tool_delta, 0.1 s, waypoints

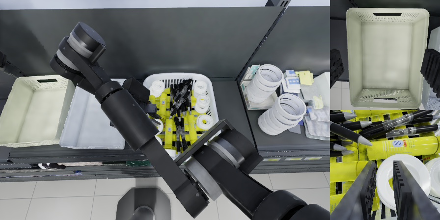R -22 468 197, 63 77 -9, -15 0 -99, 16. L -449 340 279, -4 96 28, 99 1 11, 74. Camera 554, 1 89 45, 100 -2 0

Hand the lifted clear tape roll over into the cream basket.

R522499469500499500484 L493528498484498499497
